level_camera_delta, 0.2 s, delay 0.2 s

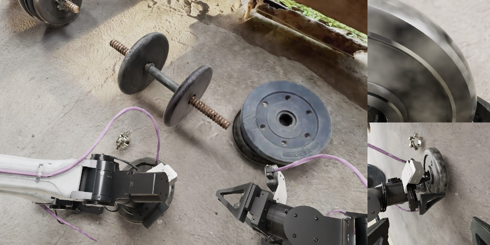R 101 549 46, -72 59 35, 54 80 -25, 76. L -76 695 60, 31 95 -8, 64 -27 -72, 79. Camera 758, 1 93 37, 100 -1 0

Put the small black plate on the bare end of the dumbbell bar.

R446528506501489503499 L508460498488501464460
